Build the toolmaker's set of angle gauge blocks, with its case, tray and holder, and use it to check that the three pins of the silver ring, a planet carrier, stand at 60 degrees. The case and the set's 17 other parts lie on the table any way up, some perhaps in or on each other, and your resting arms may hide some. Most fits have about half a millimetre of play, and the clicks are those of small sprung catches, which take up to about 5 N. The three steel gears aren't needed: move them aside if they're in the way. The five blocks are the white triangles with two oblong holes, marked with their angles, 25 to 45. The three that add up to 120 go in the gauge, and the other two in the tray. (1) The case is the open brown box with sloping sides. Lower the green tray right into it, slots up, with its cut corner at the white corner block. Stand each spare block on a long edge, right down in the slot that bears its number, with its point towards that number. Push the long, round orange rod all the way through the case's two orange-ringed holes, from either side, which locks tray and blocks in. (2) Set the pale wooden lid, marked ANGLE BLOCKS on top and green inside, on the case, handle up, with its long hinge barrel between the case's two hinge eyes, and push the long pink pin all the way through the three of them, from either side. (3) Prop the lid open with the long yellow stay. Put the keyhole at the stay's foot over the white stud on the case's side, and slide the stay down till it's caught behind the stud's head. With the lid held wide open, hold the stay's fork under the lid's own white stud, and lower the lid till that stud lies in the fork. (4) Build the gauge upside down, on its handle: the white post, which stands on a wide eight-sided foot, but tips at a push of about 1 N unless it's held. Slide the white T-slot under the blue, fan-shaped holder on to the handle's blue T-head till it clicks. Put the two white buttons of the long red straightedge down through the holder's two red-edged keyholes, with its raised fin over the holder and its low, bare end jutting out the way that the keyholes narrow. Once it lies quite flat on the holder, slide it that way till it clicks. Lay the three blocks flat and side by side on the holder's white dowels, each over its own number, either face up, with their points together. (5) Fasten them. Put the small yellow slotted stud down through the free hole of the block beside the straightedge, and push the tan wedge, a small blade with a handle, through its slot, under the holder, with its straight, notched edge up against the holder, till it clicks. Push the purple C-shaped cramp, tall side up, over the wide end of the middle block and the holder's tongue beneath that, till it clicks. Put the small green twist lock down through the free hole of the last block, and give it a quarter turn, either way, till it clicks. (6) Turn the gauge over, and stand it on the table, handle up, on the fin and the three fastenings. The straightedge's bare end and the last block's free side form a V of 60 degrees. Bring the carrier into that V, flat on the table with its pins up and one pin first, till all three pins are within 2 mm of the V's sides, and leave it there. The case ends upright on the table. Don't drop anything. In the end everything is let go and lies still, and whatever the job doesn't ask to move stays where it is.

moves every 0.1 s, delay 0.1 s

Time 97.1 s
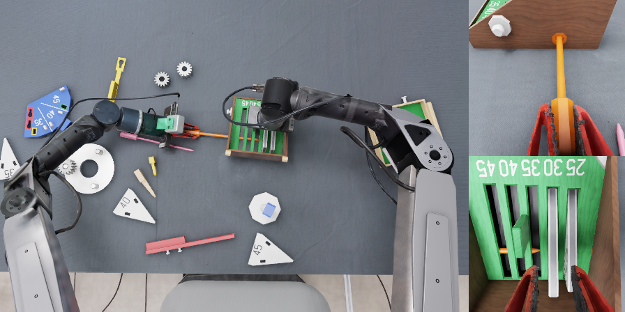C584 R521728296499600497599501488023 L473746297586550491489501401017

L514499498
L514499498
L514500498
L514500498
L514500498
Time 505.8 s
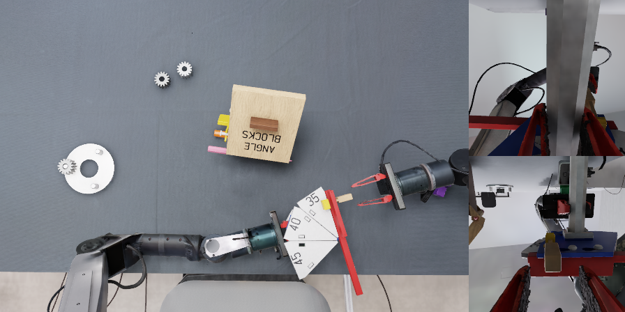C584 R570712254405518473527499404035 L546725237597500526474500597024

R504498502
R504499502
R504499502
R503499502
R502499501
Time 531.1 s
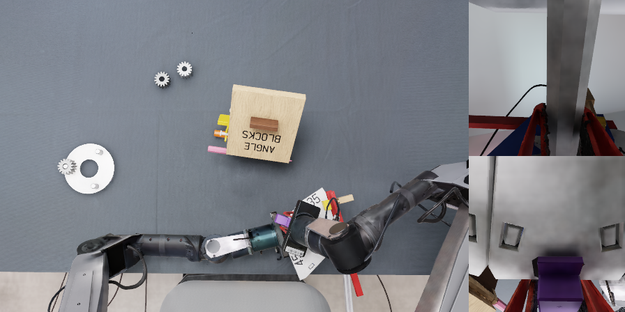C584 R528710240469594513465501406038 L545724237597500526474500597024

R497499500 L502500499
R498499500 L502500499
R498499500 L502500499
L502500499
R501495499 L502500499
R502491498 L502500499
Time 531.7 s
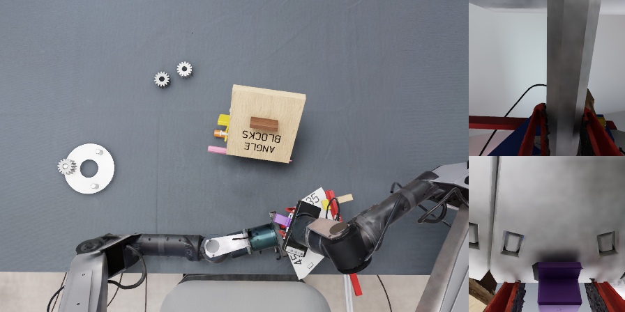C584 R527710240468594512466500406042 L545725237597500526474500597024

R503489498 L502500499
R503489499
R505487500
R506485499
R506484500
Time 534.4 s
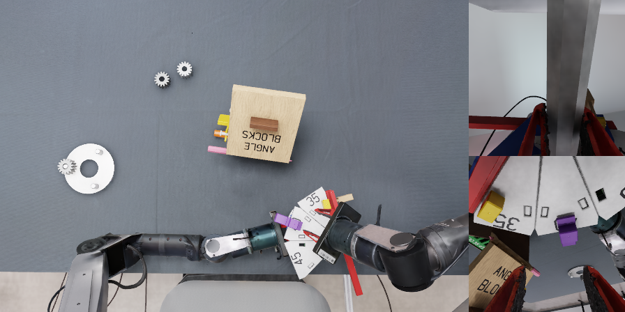C584 R539691243458589520443492418042 L546725237597500526474500597024

R515519558494533511500
R537533571493542511500
R564548575494548509500
R596563569495551505500
R627574553496551500500
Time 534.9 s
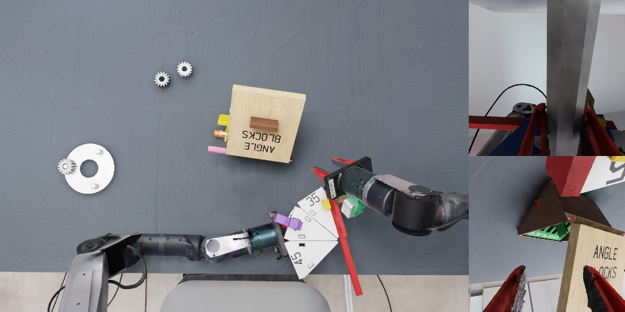C584 R558704279464581545407473474042 L546725237597500526474500597024

R591552522496531497500
R604552505497529494500
R630554500500534491500
R606543492498525490500
R607535475497521489500
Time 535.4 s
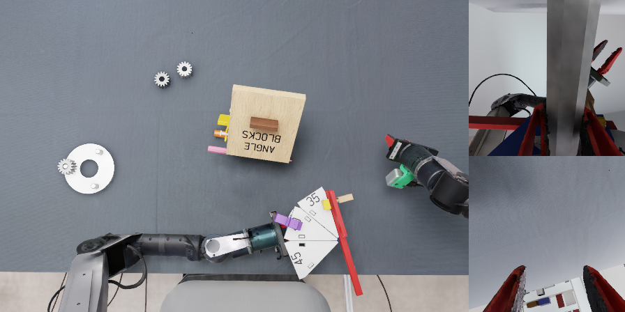C584 R613728287501583556406483528042 L546724237597500526474500597024

R616530469500521488500
R634526458499522483500
R608515455497516485500
R565508467497509490500
R528504483498504496500
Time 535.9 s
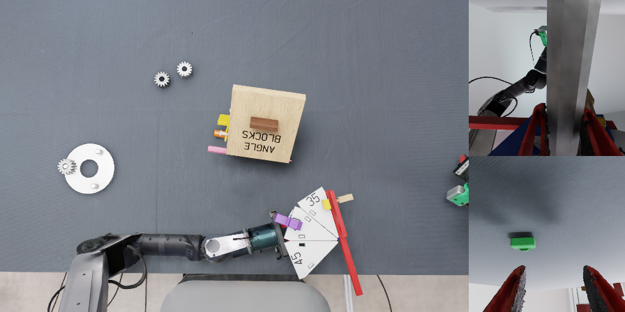C584 R658736274531579553415499552042 L546724237597500526474500597024

R507503493
R503502498
R502502498
R502501499
R502501499
R502501499
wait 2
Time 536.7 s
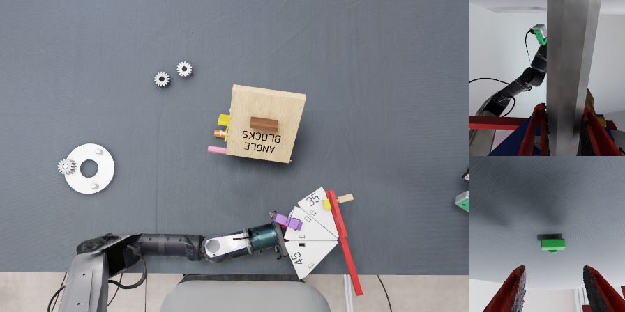C584 R660736272532579552415500553042 L546724237597500526474500597024

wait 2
R501503503
R502506505
R501508506
R499508506
R499507506
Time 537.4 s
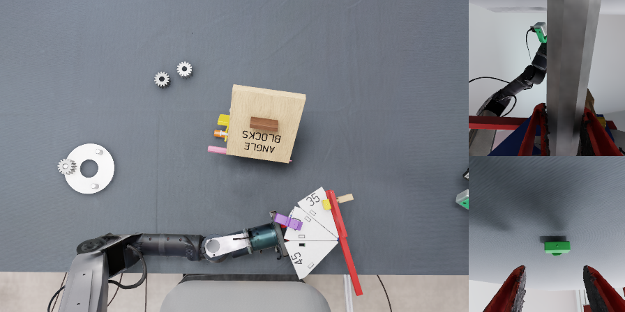C584 R661738274532579552415500553042 L546724237597500526474500597024

R499507506
R499506505
R499506504
R499505504
R499505504
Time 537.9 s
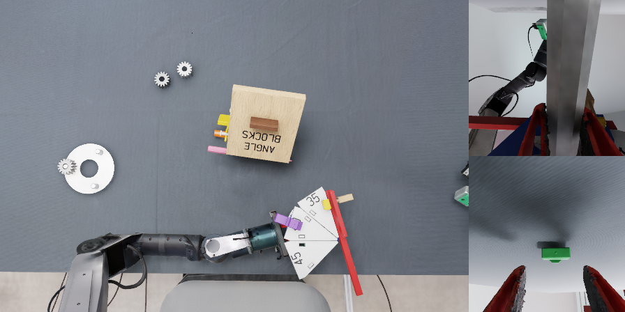C584 R662741276532579552416500554042 L546724237597500526474500597024

R498504503
R498503503
R499503503
R500503503
R499503502
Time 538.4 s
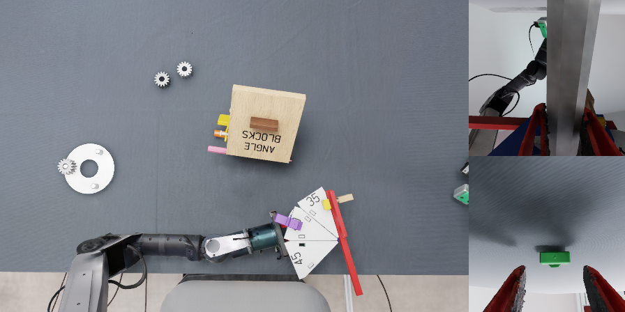C584 R663742277532579552416500554042 L546724237597500526474500597024

R499503502
R499503502
R499502502
R499502502
R499502502
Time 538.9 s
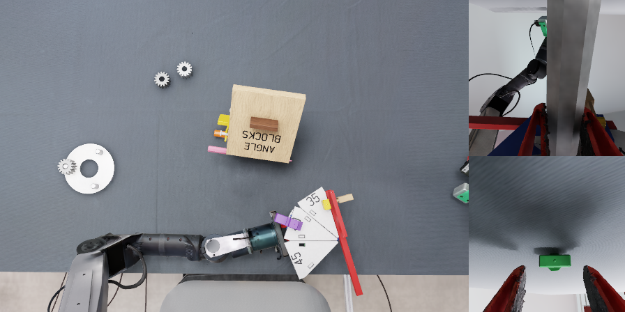C584 R663743278532579552416499554042 L546724237597500526474500597024

R499503502
R499503502
R499503502
R499503502
R499503502
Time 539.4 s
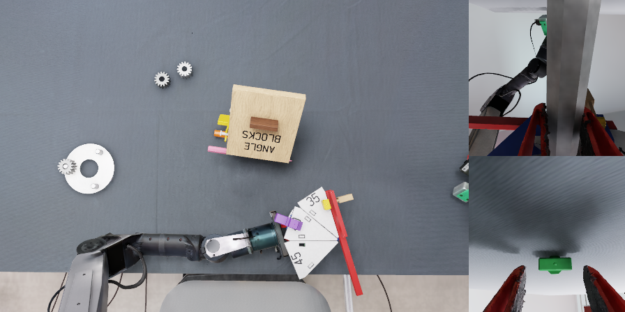C584 R663744278532579552416499554042 L546724237597500526474500597024

R499502501
hold
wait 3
R500502501
R500503502
R500503502
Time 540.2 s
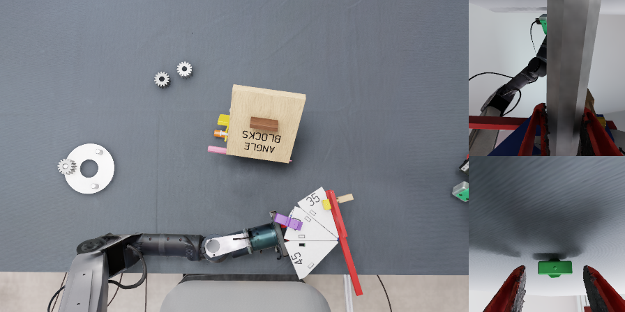C584 R664745279532579551416499554042 L546724237597500526474500597024

R500503503
R501503503
R501503503
R500504502
R499504502
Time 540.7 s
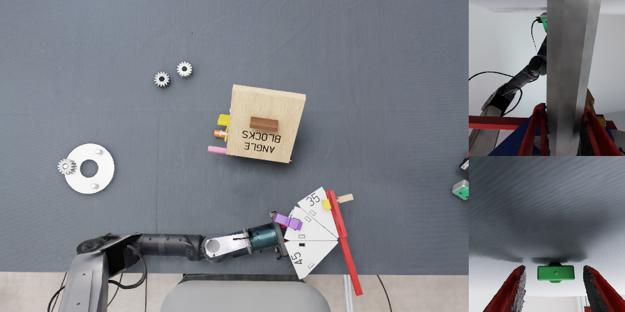C584 R664746280532579552416499554042 L546724237597500526474500597024

R499503501500499500460
R499501501500499500460
R500500500500499499473
R500500500500500499476
R500500500500500500476
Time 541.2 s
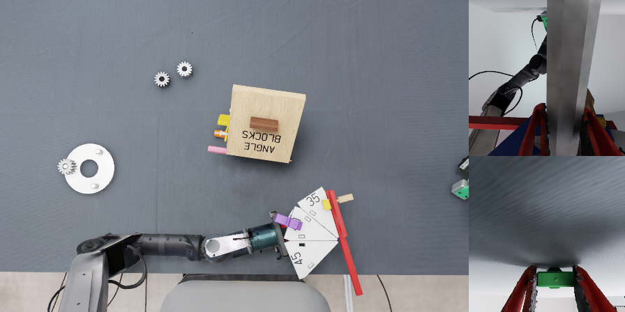C584 R664747280532579552415499553025 L546724237597500526474500597024

R499500501500500500476
R499496500
R499493501
R501488500
R501484501
R503481500
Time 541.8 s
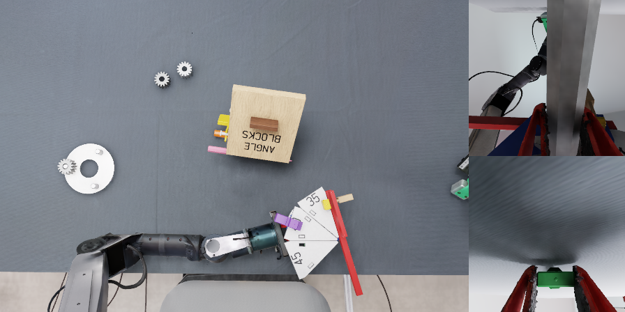C584 R663745280531580551415500552025 L546724237597500526474500597024

R504480500
R503480500
R504480501
R503486501
R503492501
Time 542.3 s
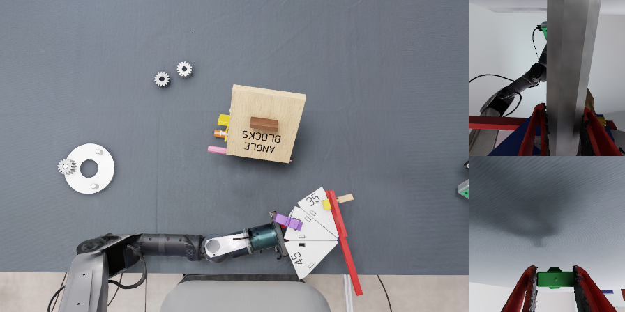C584 R663738280532580552415500553025 L546724237597500526474500597024

R502496500
R501497500
R501498499
R501498499
R501498500
hold
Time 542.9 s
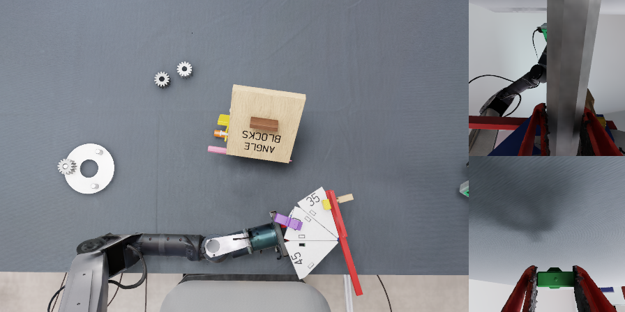C584 R664737280532579552415500553025 L546724237597500526474500597024

hold
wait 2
R498500501500500501490
R490501504500501504490
R479501509500503507490
R466500515500504510490
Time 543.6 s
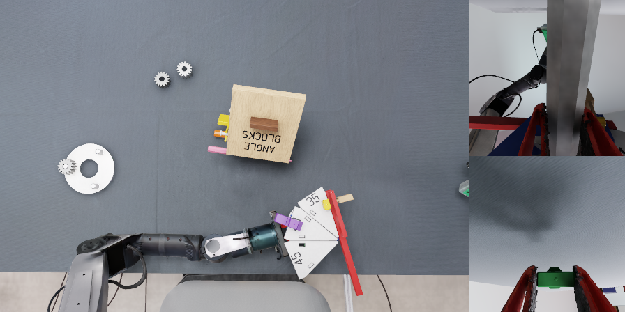C584 R662737280531581551416498555025 L546724237597500526474500597024

R452499520499505513490
R440497524498505516490
R430493525497504518490
R421487524496503518490
R414481521494501519490
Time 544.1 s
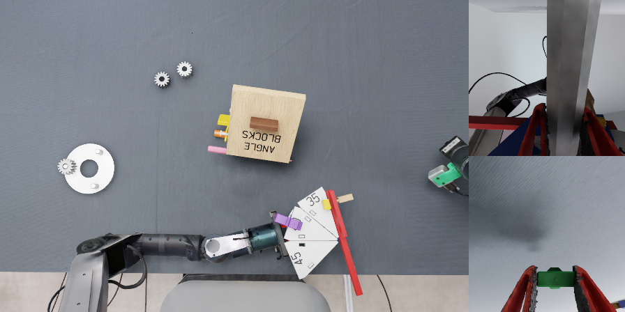C584 R635736287513590541427481565025 L546724237597500526474500597024

R408475516492499519490
R406468509489497518490
R405462500488493516490
R409456492487491513490
R416452483486489511490
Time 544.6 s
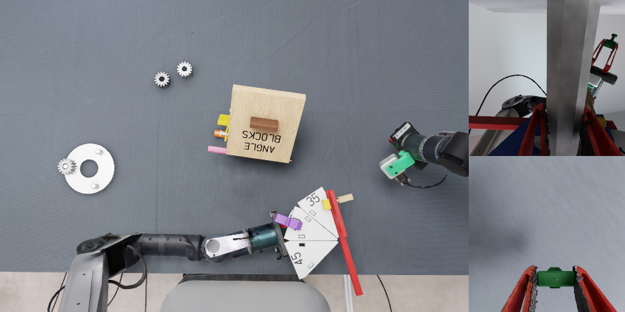C584 R592723285484597518431476568025 L546724237597500526474500597024

R425449475486486508490
R436448468486485505490
R447449463486484501490
R458451461487483499490
R468455460489483497490
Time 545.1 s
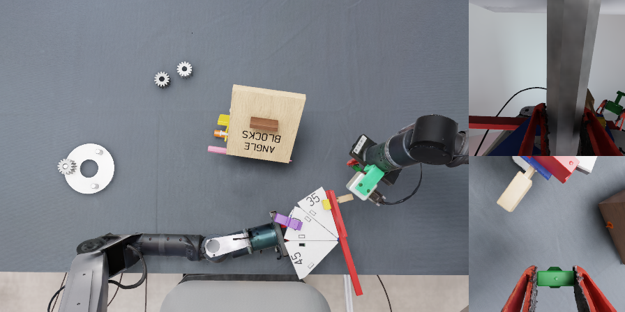C584 R564700265477596483417489555025 L546724237597500526474500597024

R479459462490485495490
R487464466491486494490
R492469472493488494490
R496475477495490494490
R498482483497492495490
